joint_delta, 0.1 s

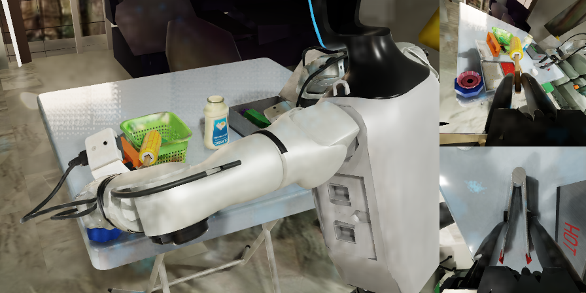R joints -51 -76 48 -3 26 52 52, 252 -248 22, 8 14 -99, 84 -54 -1, 43. L joints -37 92 -50 -3 -97 2 -42, 289 161 136, 49 -80 -34, -67 -59 44, 9. Camera -261 594 571, 58 -66 -48, -75 -66 0

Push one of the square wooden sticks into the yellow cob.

R506498496503500506495498 L500500500500500500500491
